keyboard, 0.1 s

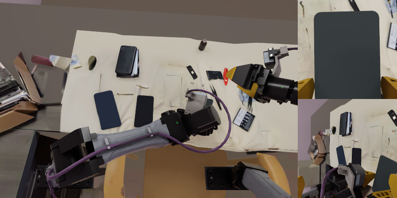R 247 546 228, -69 55 46, 62 78 0, 92. L 175 729 159, 45 82 36, 89 -36 -29, 71. Camera 823, 0 95 30, 100 0 0

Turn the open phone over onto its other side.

L> d3 f9 i1 j3 x15
